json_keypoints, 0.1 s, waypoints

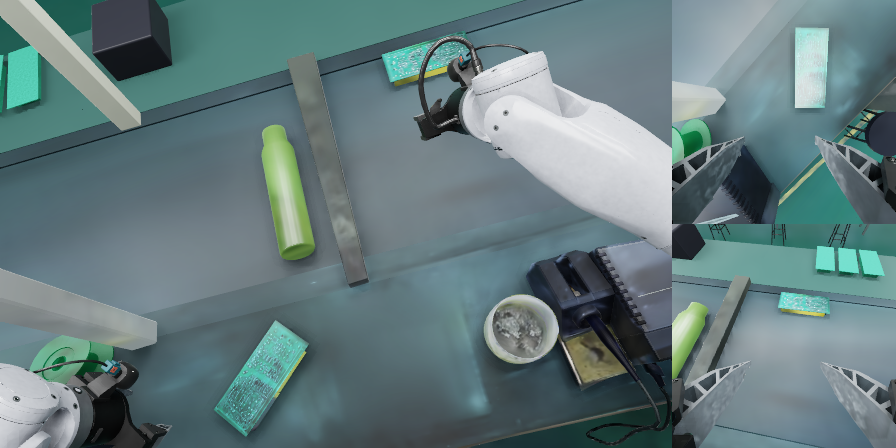R 564 -208 182, 58 7 -81, 14 -99 1, 82. L 233 341 161, 6 -7 -100, -73 -68 0, 81. Camera 141 -47 857, 39 8 -92, -21 -96 -17
{"right": {"points": [495.2, -216.7, 279.9, 557.5, -157.6, 181.8, 571.3, -258.5, 182.6]}, "left": {"points": [225.8, 348.5, 280.2, 195.9, 306.1, 160.7, 270.2, 375.2, 160.7]}}

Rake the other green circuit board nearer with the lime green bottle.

{"left": {"points": [224.6, 351.7, 280.5, 194.4, 308.7, 161.0, 269.2, 379.0, 160.9]}}
